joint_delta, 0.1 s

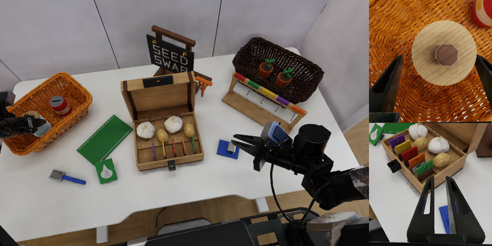R joints 12 91 -5 -63 36 -13, 262 -179 183, 62 72 -31, 76 -65 0, 16. L joints 17 130 -81 10 -9 13, 482 444 81, 55 0 -83, 1 -100 1, 84. Camera 45 7 757, 46 -9 -89, -18 -98 0

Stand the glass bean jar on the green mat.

R500500500500500500499 L494511501481503496500
